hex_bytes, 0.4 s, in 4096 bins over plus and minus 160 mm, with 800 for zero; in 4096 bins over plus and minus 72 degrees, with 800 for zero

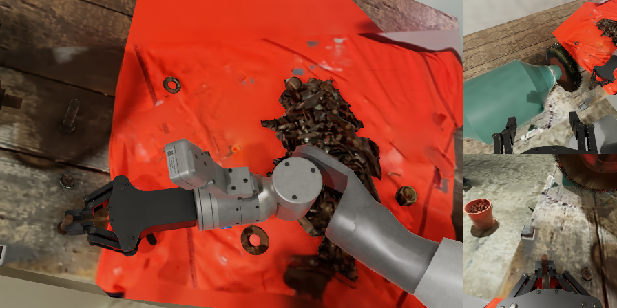R 97 701 253, -93 32 -17, -18 0 98, 8. L -177 428 198, 39 58 71, 88 -2 -47, 72. Camera 727, 34 83 44, 92 -38 0

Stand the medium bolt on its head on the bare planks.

7D47FF818800800800F69800800800800800800000
